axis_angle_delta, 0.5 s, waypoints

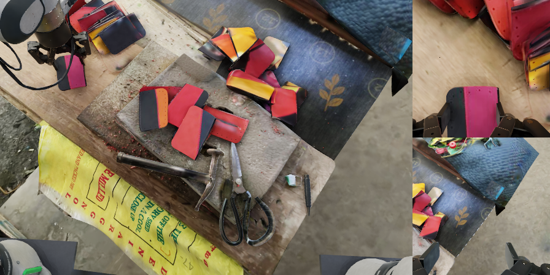R 352 -437 399, 47 1 -88, 2 -100 0, 89. L 518 350 21, -4 -1 -100, 29 -96 0, 64. Camera -1 1 876, 37 -2 -93, 5 -100 4

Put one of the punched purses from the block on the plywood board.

left position: 1.0 0.0 -0.9; rotation: 0.29 -0.92 0.26 2.7; gripper: 4.4
